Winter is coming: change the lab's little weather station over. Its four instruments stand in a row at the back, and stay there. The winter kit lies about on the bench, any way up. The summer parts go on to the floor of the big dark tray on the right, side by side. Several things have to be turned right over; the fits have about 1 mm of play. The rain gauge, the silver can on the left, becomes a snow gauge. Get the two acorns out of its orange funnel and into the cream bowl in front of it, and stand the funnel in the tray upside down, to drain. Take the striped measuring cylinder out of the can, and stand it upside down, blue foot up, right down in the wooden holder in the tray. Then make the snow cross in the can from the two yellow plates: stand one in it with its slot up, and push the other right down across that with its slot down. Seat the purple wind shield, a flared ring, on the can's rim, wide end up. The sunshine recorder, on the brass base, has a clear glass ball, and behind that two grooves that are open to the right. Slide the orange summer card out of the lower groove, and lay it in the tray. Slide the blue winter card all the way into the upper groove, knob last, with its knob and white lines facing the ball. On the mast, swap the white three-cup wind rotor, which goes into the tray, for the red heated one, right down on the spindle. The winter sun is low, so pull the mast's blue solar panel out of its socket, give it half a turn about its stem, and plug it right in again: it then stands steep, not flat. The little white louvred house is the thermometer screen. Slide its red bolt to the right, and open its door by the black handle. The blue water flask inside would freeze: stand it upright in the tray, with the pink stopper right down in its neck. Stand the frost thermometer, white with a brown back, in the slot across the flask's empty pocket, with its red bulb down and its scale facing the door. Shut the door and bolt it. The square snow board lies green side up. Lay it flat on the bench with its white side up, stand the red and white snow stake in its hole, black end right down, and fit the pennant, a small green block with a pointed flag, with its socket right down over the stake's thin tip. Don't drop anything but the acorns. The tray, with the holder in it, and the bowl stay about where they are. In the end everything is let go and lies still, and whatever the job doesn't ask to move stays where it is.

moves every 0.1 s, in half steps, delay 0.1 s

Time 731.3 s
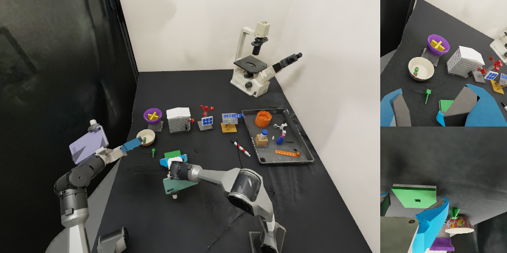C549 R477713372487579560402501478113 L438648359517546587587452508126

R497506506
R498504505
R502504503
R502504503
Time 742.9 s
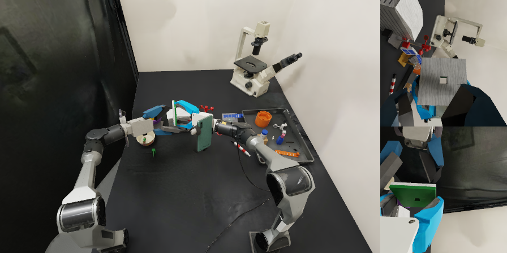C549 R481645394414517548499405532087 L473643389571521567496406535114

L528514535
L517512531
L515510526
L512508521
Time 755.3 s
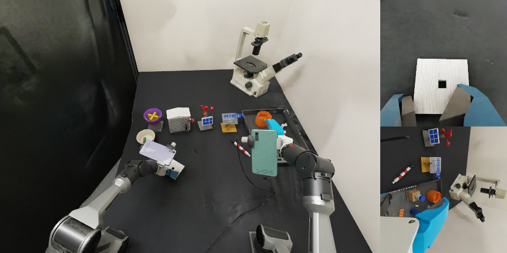C549 R579650363501563578501422563113 L479706357536580549585495447105

R503518496 L491492505
R504528500491504505500 L479474500504498500500
R505538504487506510500 L470456496505494497500
R506550510482510517500 L457438501507486492500
R505556513479514521500 L451428507507480487500
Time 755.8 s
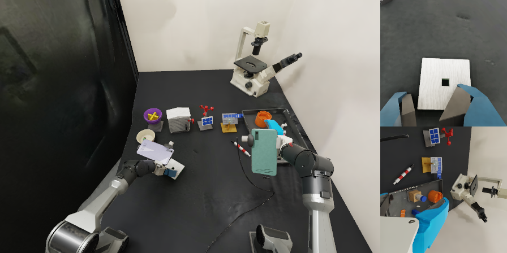C549 R580652364500565576504424565113 L477702356535579550586494449105

R503550510481512520500 L457436510505480488500
R500554509480514522500 L458434514506476485500
R499560510477514524500 L452432517506474483500
R500556509478514522500 L454436516506474483500
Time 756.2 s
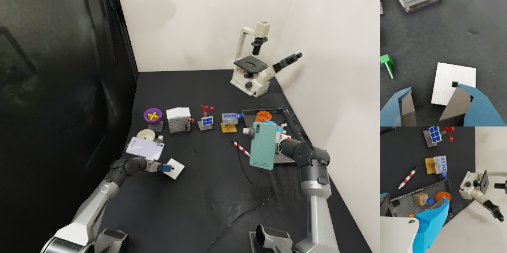C549 R580658367498571571517431570113 L470693358535575557591488460105

R500560509476516523491 L453432515506474483500
R499562507477516524491 L450428514508472482500
R498558505478516522482 L451434511509476483500
R498560505478516522482 L449432508509474483500
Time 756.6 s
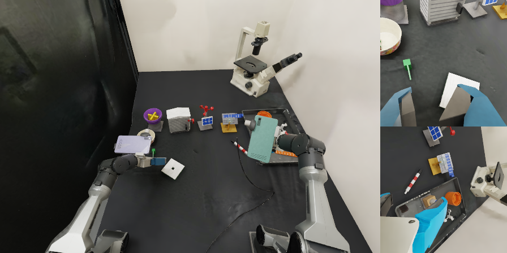C549 R580664370495576565529439574105 L463684361533570563594481472105

R498560505476518523482 L448428506510474481500
R498558505478516522482 L452430504508476482500
R497560504476518523482 L452428499511476483500
R497560504476518523482 L450426496511474483500
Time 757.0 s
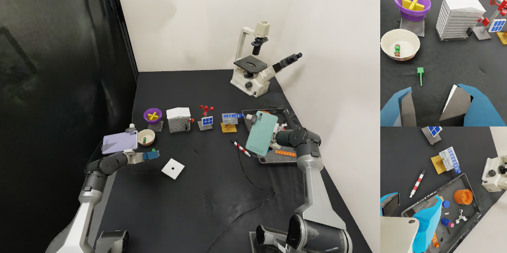C549 R580671373491581558543451576077 L455673362530564571595472485105

R497558502477518520482 L450430493511476483500
R497562502475520521482 L450426491511474483500
R497566504471522523482 L449424487513474482500
R496558500477518520487 L461438487511480487500
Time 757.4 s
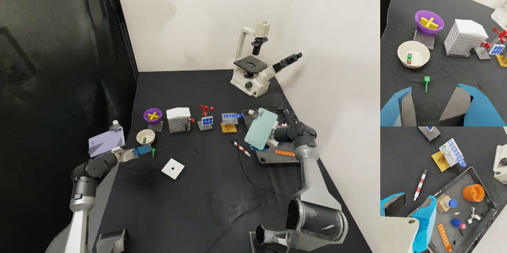C549 R580680376487586550557465575046 L446661362525556579592461498105

R496566500473520522494 L464442485511482487500
R495572503471524523500 L466444484512482489500
R493578504470526524500 L472454486509484491500
R494576501471524523500 L480464488508490493500
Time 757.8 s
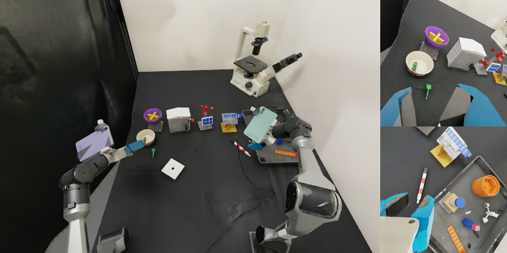C549 R580689379483589542568481570038 L440652360520549585589454506105

R491562496476518518500 L488476491505494497500
R489552492480512513500 L492484493
R488544491484510509500 L495488496
R488538491486506508500 L496490497
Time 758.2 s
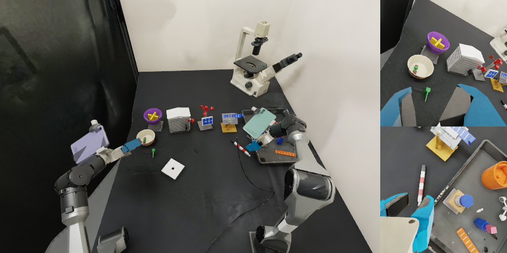C549 R579696381479591536576492565038 L438650359519547586587452508105

R488534491488506507500 L496490497
R490532494490504506500 L496490497
R491526491491502505500 L496490497
R490524494492502502500 L496490497
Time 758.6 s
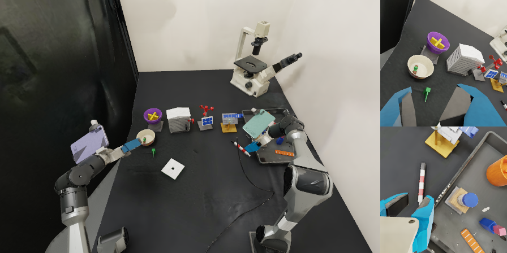C549 R579701382477592532578498562038 L438650359519547586587451508105

R490524494494502501500 L496490497
R490526494494502501500 L496492497
R491524491494500501500 L497496499
R490524487492500502500
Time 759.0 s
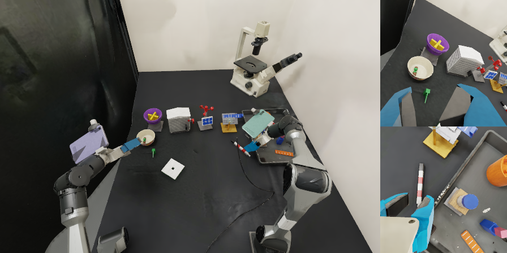C549 R579702383477592533579498561038 L438648359518546587587452508105

R491522484492500502500
R490518483492500502500
R490518483492500502500
R491518484492500502500
R491518484492500502500
R491516484492500502500
R491516484492500502500
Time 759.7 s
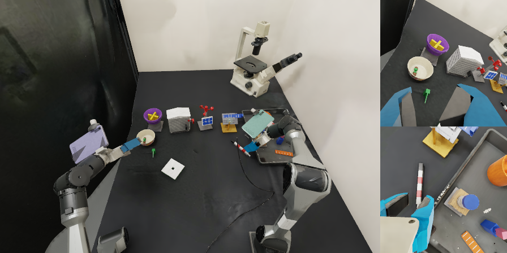C549 R579703383477592532579498561038 L438648359518546587587452508105

R491514484494500501500
R491514484494500501500
R491514484494500501500
R491514484494500501500
R491514484492500502500
R491514484494500501500
R494512485494500501500
R495512487494498501500
